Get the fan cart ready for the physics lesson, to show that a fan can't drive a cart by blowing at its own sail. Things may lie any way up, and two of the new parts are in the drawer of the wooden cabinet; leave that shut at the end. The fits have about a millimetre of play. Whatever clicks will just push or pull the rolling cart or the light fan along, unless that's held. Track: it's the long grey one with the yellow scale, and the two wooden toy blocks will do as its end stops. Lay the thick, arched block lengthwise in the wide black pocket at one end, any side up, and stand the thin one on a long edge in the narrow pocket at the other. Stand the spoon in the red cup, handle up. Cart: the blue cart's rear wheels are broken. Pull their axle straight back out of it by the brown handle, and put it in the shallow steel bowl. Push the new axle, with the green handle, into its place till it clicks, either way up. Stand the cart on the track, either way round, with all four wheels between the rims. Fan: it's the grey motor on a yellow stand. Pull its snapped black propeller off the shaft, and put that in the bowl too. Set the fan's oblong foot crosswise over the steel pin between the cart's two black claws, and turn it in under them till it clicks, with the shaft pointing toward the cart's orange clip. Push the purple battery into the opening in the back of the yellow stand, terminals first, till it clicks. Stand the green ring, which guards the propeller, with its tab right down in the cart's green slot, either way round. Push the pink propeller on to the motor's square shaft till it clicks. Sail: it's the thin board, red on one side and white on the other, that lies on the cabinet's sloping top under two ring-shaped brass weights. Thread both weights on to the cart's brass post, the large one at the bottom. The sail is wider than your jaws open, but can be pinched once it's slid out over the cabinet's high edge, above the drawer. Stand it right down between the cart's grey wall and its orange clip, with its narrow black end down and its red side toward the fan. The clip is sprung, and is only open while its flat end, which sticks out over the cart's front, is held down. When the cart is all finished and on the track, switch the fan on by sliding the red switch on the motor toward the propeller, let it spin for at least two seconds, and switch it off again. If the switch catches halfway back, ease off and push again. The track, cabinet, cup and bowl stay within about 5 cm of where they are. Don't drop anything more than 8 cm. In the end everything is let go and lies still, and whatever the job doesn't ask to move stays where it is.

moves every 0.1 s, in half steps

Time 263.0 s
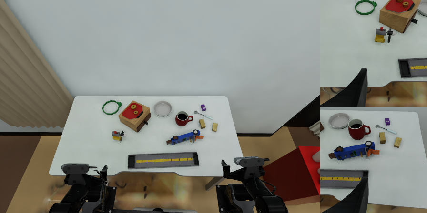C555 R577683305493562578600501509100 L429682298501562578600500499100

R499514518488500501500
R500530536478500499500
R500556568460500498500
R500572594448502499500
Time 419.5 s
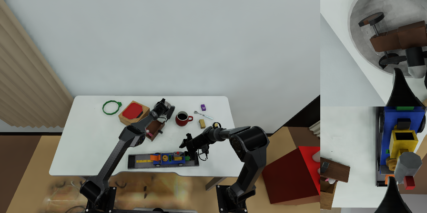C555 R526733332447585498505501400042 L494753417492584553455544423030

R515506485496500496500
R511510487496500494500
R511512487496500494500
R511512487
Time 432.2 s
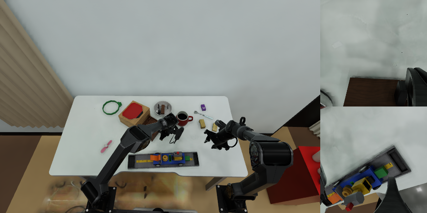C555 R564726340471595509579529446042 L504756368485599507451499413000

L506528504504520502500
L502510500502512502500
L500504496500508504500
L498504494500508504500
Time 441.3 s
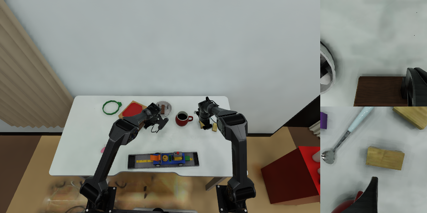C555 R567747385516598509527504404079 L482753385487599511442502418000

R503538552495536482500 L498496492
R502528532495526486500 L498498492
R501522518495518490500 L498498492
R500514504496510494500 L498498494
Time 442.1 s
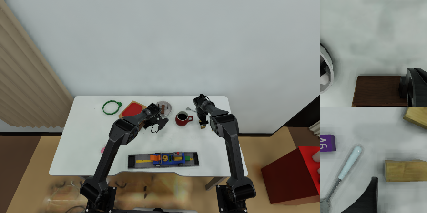C555 R568751393524597504512501401079 L481752385487599511442501418000

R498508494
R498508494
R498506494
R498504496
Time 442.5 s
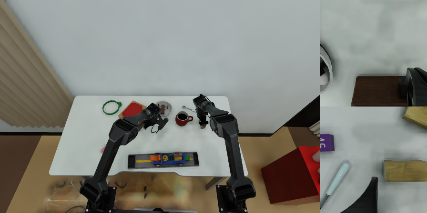C555 R568752392524597504512501401079 L481752384486599510443501418000

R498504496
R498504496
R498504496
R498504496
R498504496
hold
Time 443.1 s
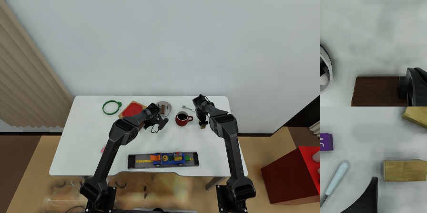C555 R567752392525597503512500401079 L481752384487599510443501418000

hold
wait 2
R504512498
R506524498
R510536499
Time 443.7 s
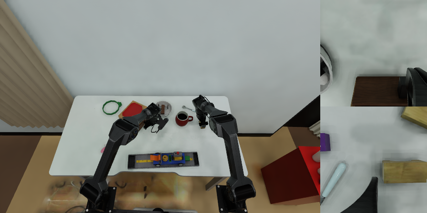C555 R567753392525597503512500401079 L481752384487599510443501418000

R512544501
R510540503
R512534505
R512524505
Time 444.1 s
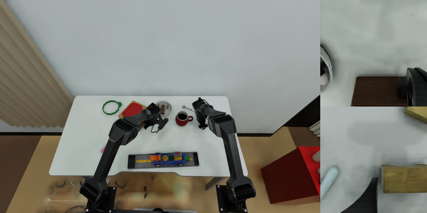C555 R568760391525597502513499401079 L481752384487599510443501418000

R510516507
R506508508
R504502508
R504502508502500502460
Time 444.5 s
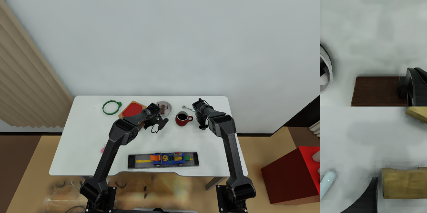C555 R569762391525597502513498401072 L481752384487599510443501418000

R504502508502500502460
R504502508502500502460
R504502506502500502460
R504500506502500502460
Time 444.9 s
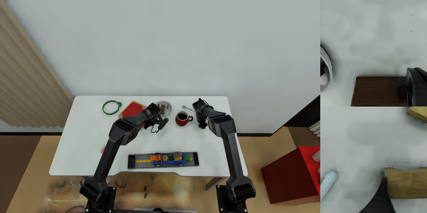C555 R569762391525597502513499401059 L481752384487599510443501418000

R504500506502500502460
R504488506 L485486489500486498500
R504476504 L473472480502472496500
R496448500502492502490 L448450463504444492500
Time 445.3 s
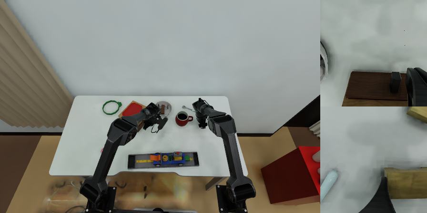C555 R569762391525597502513499401059 L480750382487599509447501415000

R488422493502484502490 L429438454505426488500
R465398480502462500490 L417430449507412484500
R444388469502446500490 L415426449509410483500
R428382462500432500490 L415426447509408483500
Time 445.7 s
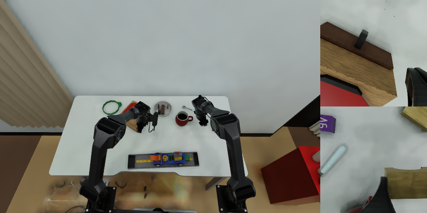C555 R563745388524597508533499405059 L467735372490599507495506400000

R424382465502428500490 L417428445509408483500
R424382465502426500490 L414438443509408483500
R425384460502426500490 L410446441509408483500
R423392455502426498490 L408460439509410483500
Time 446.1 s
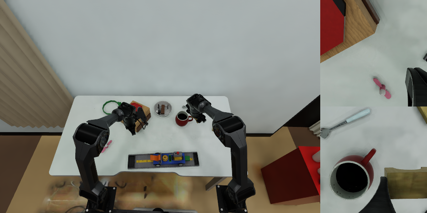C555 R551725382519597518568501427059 L453723362494600508546509412000

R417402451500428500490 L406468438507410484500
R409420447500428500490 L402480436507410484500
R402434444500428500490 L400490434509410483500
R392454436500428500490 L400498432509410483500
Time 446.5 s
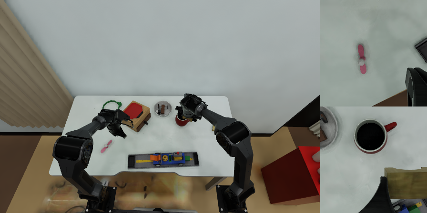C555 R538713376512596524590500456059 L439719352498600509580507440000

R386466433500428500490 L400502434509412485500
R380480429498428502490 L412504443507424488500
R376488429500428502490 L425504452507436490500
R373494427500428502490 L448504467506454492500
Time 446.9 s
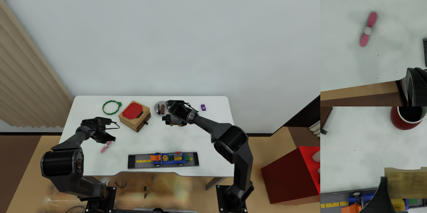C555 R517710363502597525600498501059 L423718341500599512599501485000

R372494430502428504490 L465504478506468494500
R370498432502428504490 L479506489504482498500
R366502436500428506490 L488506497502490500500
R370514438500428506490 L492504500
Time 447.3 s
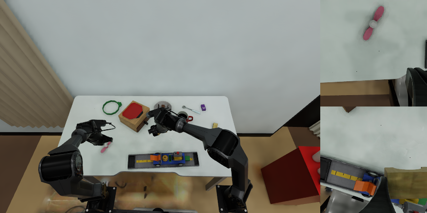C555 R497710351492597524591498540059 L421718339501599513600500494000

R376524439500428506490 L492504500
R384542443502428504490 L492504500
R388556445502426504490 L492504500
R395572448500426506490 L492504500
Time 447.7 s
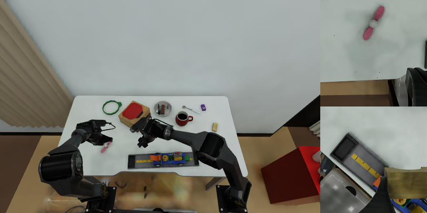C555 R479719342485597518567497574059 L420718339501599514600500495000

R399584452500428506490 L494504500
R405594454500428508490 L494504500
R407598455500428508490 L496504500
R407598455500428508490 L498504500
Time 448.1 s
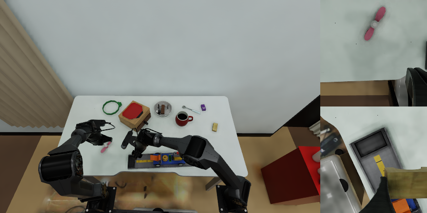C555 R468735335480598509537499593059 L420718339501599514600500496000

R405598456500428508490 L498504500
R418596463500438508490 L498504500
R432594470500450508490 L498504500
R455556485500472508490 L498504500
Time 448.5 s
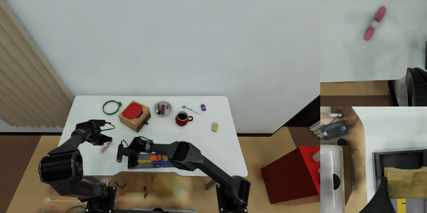C555 R456755328478598499498501600059 L420718339501599514600500496000

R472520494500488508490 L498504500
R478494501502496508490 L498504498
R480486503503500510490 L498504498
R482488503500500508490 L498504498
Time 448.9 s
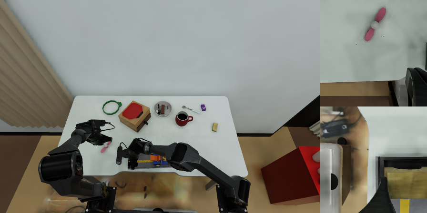C555 R455757327478598498495500600059 L420718339501599515600500496000

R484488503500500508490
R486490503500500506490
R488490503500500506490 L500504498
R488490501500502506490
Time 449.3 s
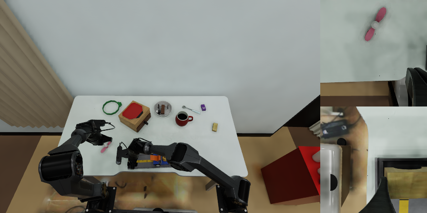C555 R454757327477597499494500600059 L420719339501599514600500496000

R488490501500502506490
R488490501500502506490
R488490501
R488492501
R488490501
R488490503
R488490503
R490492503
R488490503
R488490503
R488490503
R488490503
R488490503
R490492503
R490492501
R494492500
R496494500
